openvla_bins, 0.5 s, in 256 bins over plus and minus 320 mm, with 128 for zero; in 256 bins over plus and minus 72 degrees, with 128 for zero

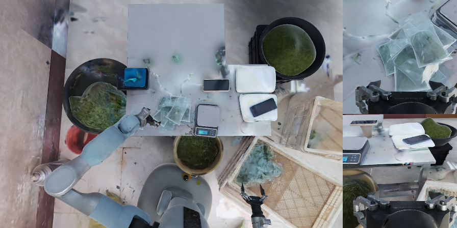R 475 413 1077, 9 -74 67, 100 9 -3, 104. L -99 10 1145, 35 -14 93, 67 73 -14, 103. Camera 1253, -1 -10 -99

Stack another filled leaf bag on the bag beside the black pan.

128 128 128 128 128 128 255 167 124 118 123 124 84 255
